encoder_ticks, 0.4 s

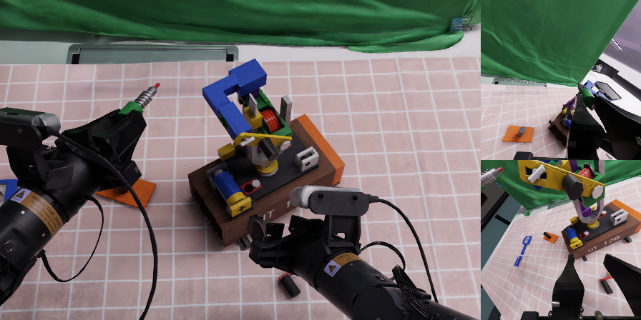R joints 43 88 -43 46 -11 -7, 317 -21 139, 66 49 -57, 24 -86 -46, 57. L joints -12 71 -41 47 -24 -70, 376 154 279, 86 -48 -16, -37 -82 44, 20. Camera -1 14 861, 49 1 -87, 3 -100 0
2543,3055,1562,2568,1926,1968,57,1908,2859,1585,2581,1775,1250,20

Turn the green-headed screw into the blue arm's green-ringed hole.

2579,3109,1563,2554,1829,1780,57,1989,2905,1614,2709,1542,1002,0
